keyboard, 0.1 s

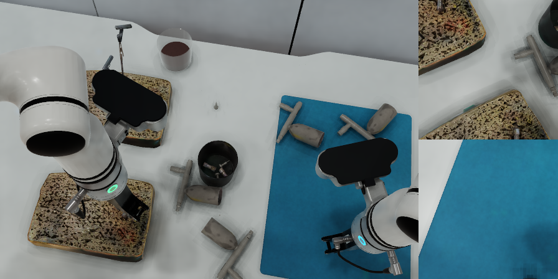R 208 755 176, -2 99 10, 99 0 17, 2. L -123 692 219, 4 100 5, 82 0 -57, 17. Camera 775, 0 90 43, 100 0 0

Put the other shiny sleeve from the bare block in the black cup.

R> x2 L> a3 f2 s3
